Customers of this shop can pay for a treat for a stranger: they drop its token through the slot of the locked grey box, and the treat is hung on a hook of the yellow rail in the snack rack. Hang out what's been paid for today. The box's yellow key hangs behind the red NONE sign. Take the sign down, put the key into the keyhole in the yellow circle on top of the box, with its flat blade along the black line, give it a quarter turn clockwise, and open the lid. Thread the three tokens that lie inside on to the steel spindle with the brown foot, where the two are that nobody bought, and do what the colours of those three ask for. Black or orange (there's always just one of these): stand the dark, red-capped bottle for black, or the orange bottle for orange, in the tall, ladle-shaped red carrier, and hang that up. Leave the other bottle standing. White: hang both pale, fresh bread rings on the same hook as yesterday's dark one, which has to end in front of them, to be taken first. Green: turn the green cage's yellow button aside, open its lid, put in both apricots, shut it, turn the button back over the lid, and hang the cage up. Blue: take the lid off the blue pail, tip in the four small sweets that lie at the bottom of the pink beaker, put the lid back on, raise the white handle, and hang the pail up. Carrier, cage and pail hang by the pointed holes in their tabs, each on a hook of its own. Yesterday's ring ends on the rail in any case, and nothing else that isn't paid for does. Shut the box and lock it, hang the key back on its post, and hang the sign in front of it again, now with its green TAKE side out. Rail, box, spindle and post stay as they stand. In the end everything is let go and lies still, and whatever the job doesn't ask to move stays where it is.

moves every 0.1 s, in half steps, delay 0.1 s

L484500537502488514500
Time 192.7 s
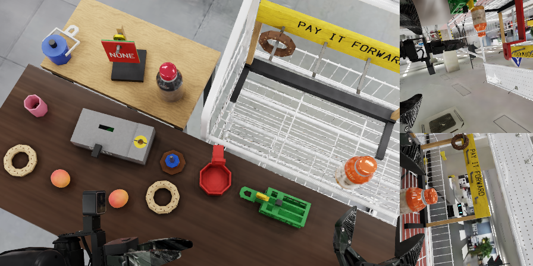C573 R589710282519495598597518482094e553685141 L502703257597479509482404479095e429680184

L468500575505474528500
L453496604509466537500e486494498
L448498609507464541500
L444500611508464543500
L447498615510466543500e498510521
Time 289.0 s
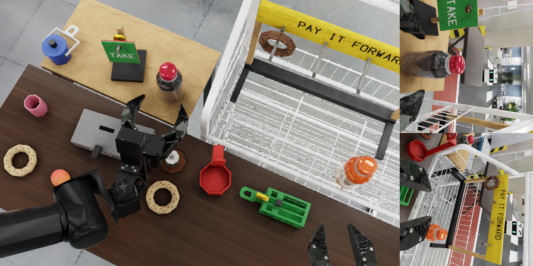C573 R559688268503545589600500497045e615653146 L481728343523526594597500476084e402666250

hold
hold
L508504531
L515512560
L514510567
L512510559502498500500
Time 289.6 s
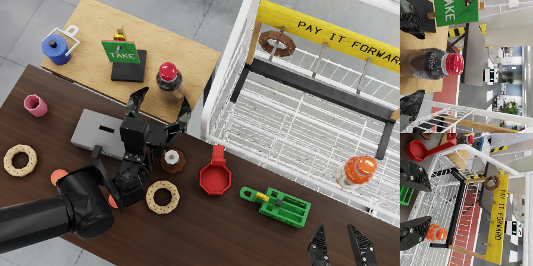C573 R559688268503545589600500497045e615653146 L483730350524527593597500476084e405668251

L507508539
L504502524
L500500512502500502463
L501500504502500500463
L500500500500500500468
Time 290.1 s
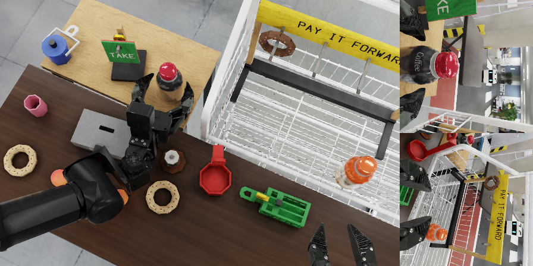C573 R559688268503545589600500497045e615653146 L484731357523525594597500476071e410671253

L500500500500500500484
L500502500500500500487
L500500500500500500487
L500500500500500500487
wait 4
L500488500
L500476500
L500460478
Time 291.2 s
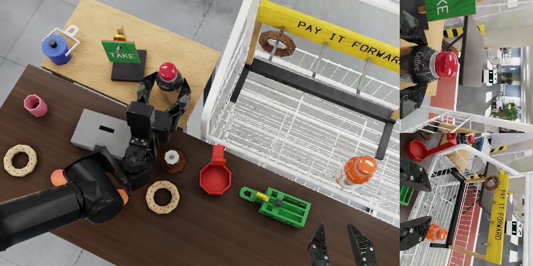C573 R559688268503545589600500497045e615653146 L484730357523526594597500476061e409670253

L500448455504498497490
L506444420
L508446395504500497490
L512448384504506497490e457476465
L514454382504508499490e459476465
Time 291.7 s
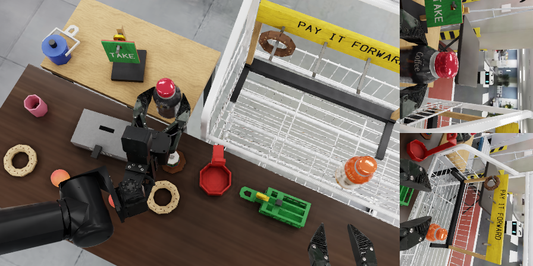C573 R559688268503545589600500497045e615653146 L485717336523523594597500476061e399663250

L514456384502510500490
L520460383500514498490
L532470383500516498490
L542482383498518498490
L549506386496522501490
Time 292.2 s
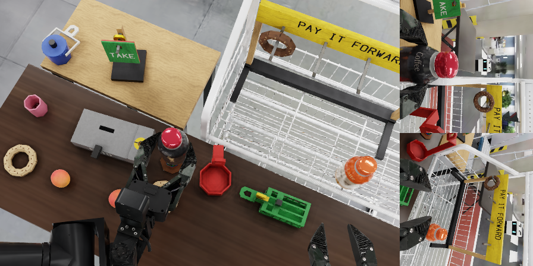C573 R559688268503545589600500497045e615653146 L491709310533522592594501467061e393659244

L550520390498524500490e499520458
L545532407496520499490e503524457
L534536425496516499490
L526530463498514500490
L522522488498510500490
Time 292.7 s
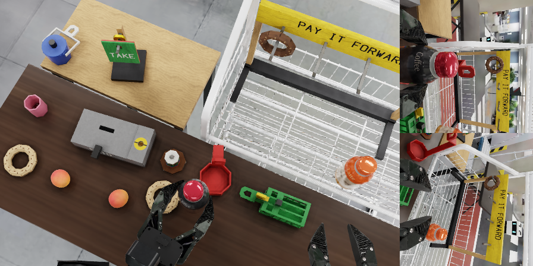C573 R559688268503545589600500497045e615653146 L502717286550526583586500449061e393663237

L522514521
L527512536
L528510546
L529510548
L518502531
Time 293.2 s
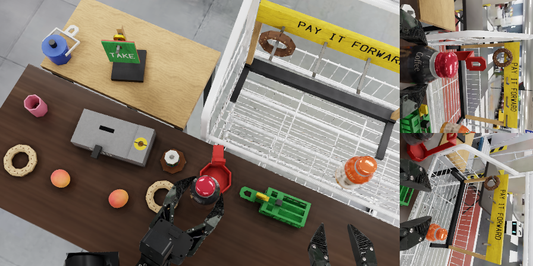C573 R559688268503545589600500497045e615653146 L508722293551527582585500447061e397667237

L507494515e505508493
L503494504e500504490
L500494502
L502494502
L502494502
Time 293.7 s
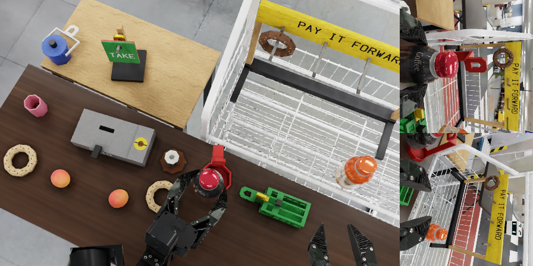C573 R559688268503545589600500497045e615653146 L509722294551526582585500447061e398668237

L502494502
L502496502
hold
hold
hold
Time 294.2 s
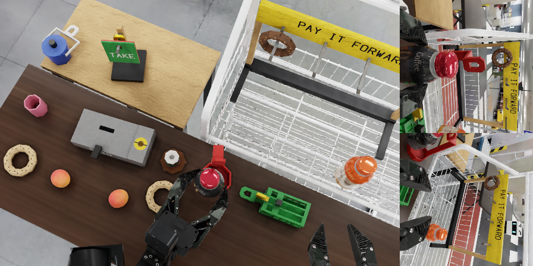C573 R559688268503545589600500497045e615653146 L509722295551526582585500447061e399669237

hold
L506502513
L515506526
L516506532
L515506530
L510510523
L505512515
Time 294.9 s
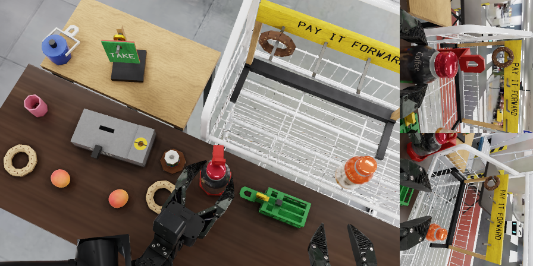C573 R559688268503545589600500497045e615653146 L513723300551525582585500447061e401671238

L501516508
L501518504
L498522502
L500524500
L500522500
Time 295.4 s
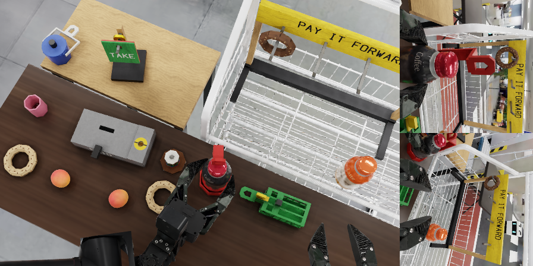C573 R559688268503545589600500497045e615653146 L513727301551525582585500447061e403673237

L500520500
L498512500502500502515
L500506500502500502515
L500502500500500500512
L496506499498500500506
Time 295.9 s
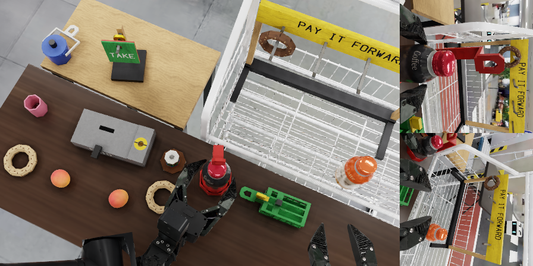C573 R559688268503545589600500497045e615653146 L513729302551524582585500447073e404674236

L496508499
L496510499
L498508498
L500504498
hold
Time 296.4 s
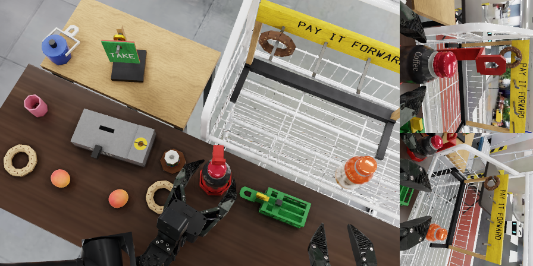C573 R559688268503545589600500497045e614655147 L513729302551524582585500447074e404674236

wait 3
R465504510493496505500 L489496482
R433510522487492508500 L475490464
R408500541492490510500 L471488450
R398500546491490508500 L471488450
R389494548495494505500 L462482458498498502500
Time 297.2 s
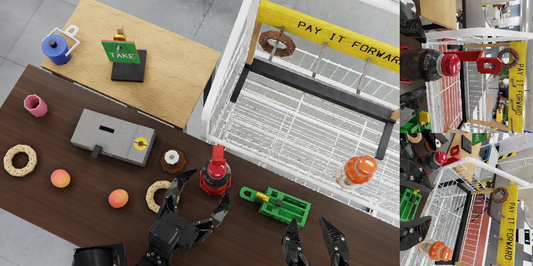C573 R543692272495555584600506503045e603672160 L508727294551524582585500447074e399669235

R389488552 L453478464
R387492552502498502500 L429462486498498502500
R394496557506500499500 L406452506498496502500e440414515
R406504557509504494500 L396448518e441400525
R418514555511506492500e412522544 L395452516500502500500
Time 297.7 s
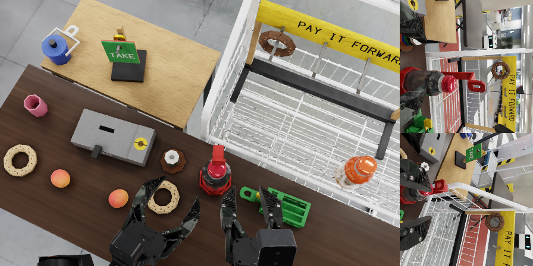C573 R518690287497551586600504501045e580688183 L489717292549526584586500450074e388655238

R441526547509506494500e441512525 L411462514502506500500
R460534538507506495500 L430470508
R483524521503504495500 L464488502
R489508506 L488500500
hold
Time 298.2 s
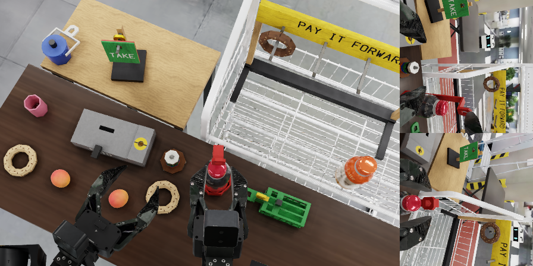C573 R510695294504546589600499496045e570690188 L474710294551525582585501447074e383639244

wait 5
R501518516502498500493
R502536532502498502493
R509536527500500498494
R507522515
R503508508502500498473
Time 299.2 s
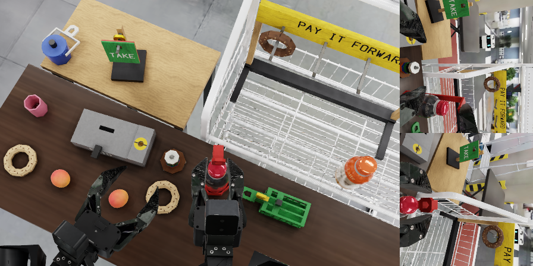C573 R509700300502545589600500498038e571690189 L474710294551525582585501447074e383639244

R502502502502500500473e509496506
R502502500500500500479
R504502499500500498487
R504502499500500498487
R504502499500500498487
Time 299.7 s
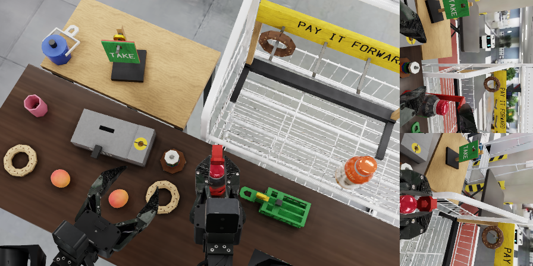C573 R509700300502545589600500498026e573689191 L474710294551525582585501447074e383639244

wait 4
R502490500
R500478498
R507448505498490502490
R512420510499480504490
R545410525505484503490
R562428528504486501490
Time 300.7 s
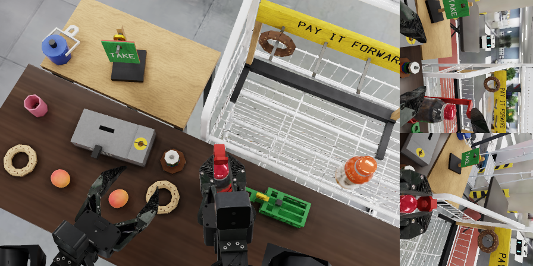C573 R513691300492548587600500509026e579686194 L474710294551525582585501447074e383639244

R577458531502490502490e580462516
R585476536502494502490e582460504
R596496552502504500490
R597508566500512500490
R592502583500526502490
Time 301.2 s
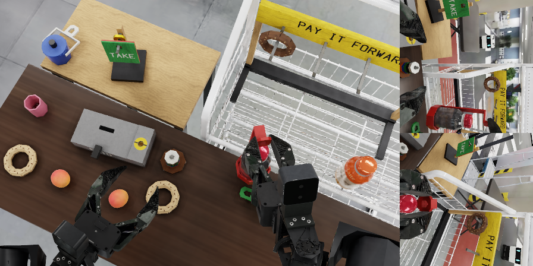C573 R534690310490550586599499512026e591680199 L474710294551525582585501447074e383639244

R584488595500536502490
R565476594501544504490
R556472590501550504490
R537476575501548504490
R527482562503544504490
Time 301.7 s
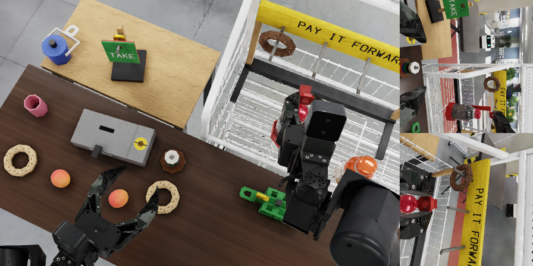C573 R553688331525551582596499472026e582679210 L474710294551525582585501447074e383639244

R510488535503524504490e472486537
R496492513500506502490e501488516
R497490505
R497490505
R494492503
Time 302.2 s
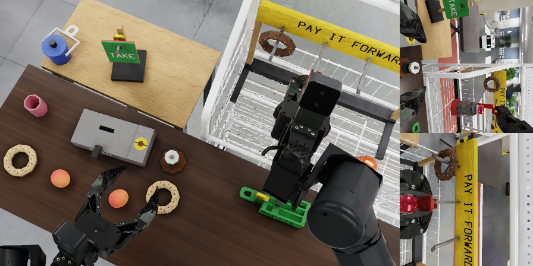C573 R555687335533551579592499462026e576677217 L474710294551525582585501447074e383639244

R494492503
R494492503
R496494503
R498496502
hold
hold
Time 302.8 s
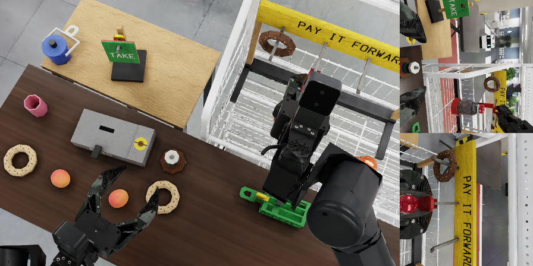C573 R554686335533551579592500462026e576677217 L474710294551525582585501447074e383639244

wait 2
R501502504
R504506510498498502490
R506506509
R508506509e524482510
R508510511e528480511
R512508508
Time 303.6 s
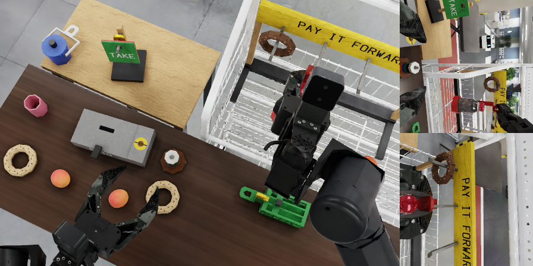C573 R554687337531552580593502463026e578675218 L474710294551525582585501447074e383639244

R510508508
R506510509
R507508507e517486507
R508506509502500498490e521486506
R510508512
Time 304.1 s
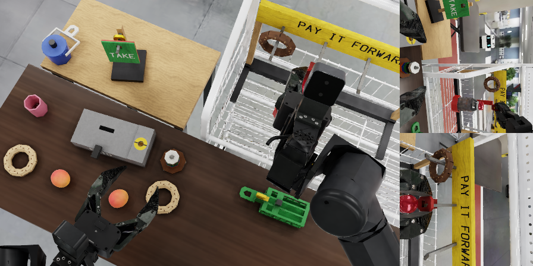C573 R555688340531551580593502463026e581673220 L474710294551525582585501447074e383639244

R510508508502500498490
R510506508504500497490
R510506510
R509508506e516486507
R507504503e515486505
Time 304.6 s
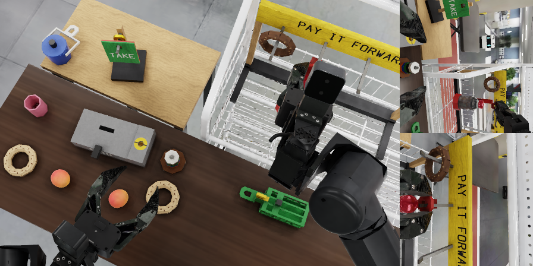C573 R556689342531549581593502464026e583671220 L474710294551525582585501447074e383639244

R506502501
R506504499
R506504499
R506504499
R504502499
hold
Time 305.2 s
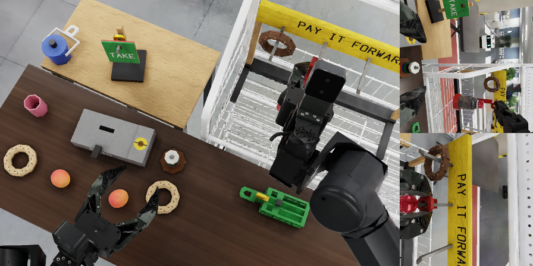C573 R557689342531549581593501463026e584670221 L474710294551525582585501447074e383639244

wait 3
R506500511504502497490
R512500522506502497490
R508502521
R503502516
R499502508502500500514e507490507
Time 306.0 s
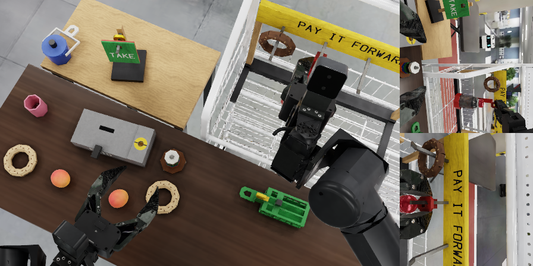C573 R559690346533547582593500462026e585669222 L474710294551525582585501447074e383639244

R498500502502500500514e509492505
R500500500500498498512
R500506498498498498506
R498506498
R496506499
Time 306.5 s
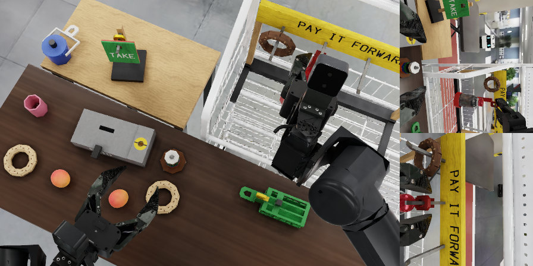C573 R559689347533546582593500463038e586668223 L474710294551525582585501447074e383639244

R498506498
R498504498
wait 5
R490484477
R482468454
R478456447
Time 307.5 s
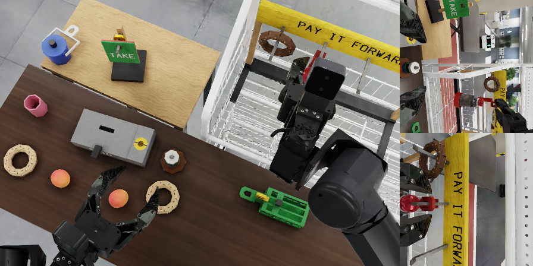C573 R558688343533547582593500463038e586669221 L474710294551525582585501447074e383639244

R480454445
R474464456515500526500
R468474467527500550500
R462504482529502560517
R449518501529500562517
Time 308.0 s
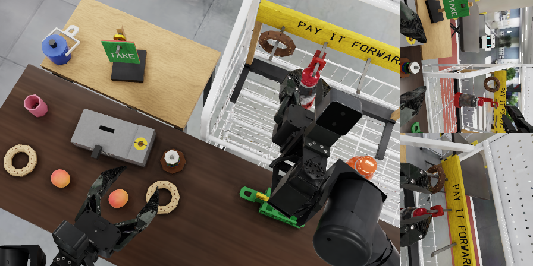C573 R549679333520541589589532466042e586676211 L474710294551525582585501447074e383639244

R453536522526498567532
R466546538526498568525
R489554553523500571533e457524475
R498558557519498572523e462514494
R507542562518500566515
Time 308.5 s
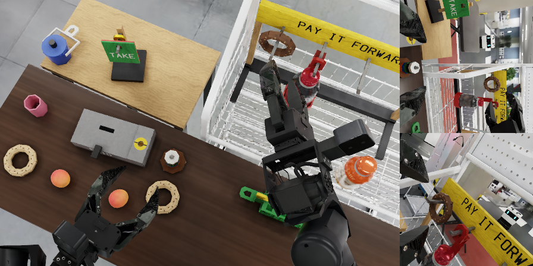C573 R539686343496524597556581483079e576685201 L474710294551525582585501447074e383639244

R506534560515498562506
R509518537508500535500e487496520
R512512512499502508500e506494511
R503494504
R502496502
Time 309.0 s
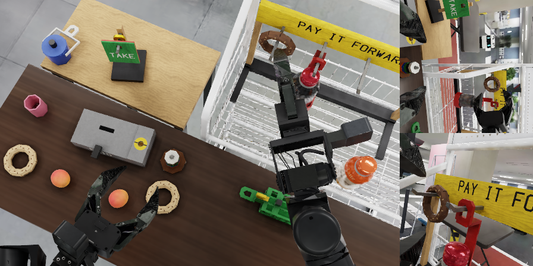C573 R539692352488513598525596490090e571685204 L474710294551525582585501447074e383639244

R504496501
R504496501
hold
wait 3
R498504523
R496510547498502498500
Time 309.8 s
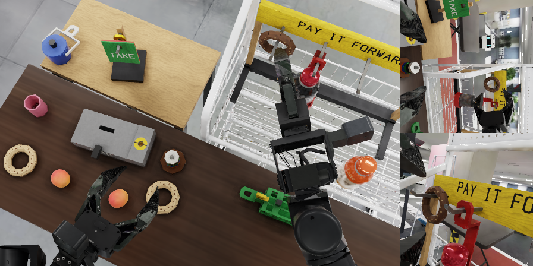C573 R539692353489513599526596490090e571684206 L474710294551525582585501447074e383639244

R496506547
R496502537e512474543
R498506523498500498500e522476533
R499502516
R499500508500500498470
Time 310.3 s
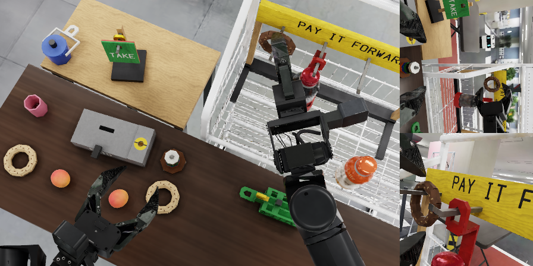C573 R539693361489515598527596489090e571680214 L474710294551525582585501447074e383639244

R498502502500500500470
R496500501500500500474
R498502500500500500487
R498502500500500500487
R498502500500500500487
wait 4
R497492496 L515532491490486500500
R497480492 L529564483478472502500
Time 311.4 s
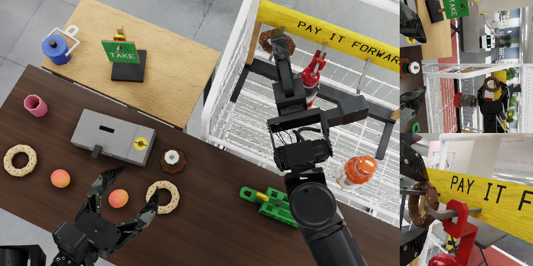C573 R539693362489515598527596489074e571680214 L474712293549527583586501449074e383639244

R490476477 L536566475456470506508
R489478461 L528558477441476512508
R481486449e529508470 L523542482436484515510
R480488445e532506472 L518536487436486517507
R473488440 L512528498438492519506
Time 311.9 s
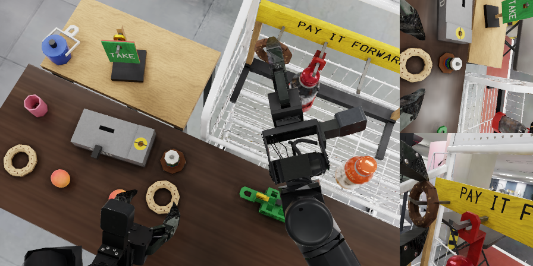C573 R535689352490515598527596488074e575682209 L479732285522574563596495473084e387649244

R471488436 L511530504436496519500
R487496437502502502490 L507530517437498523500e542542543
R502500441 L510532521435500524500e565568547
R535504431e547504443 L513510528465500510500
R559502419500502500490e564498426 L513494530
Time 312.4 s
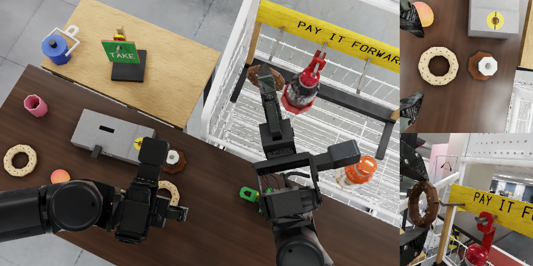C573 R533688339490514599527596489074e579684199 L479741283505598518597500475088e394654253

R579500415 L503498504
R581498417
R589496419
R589494419
R585496420 Le500490512
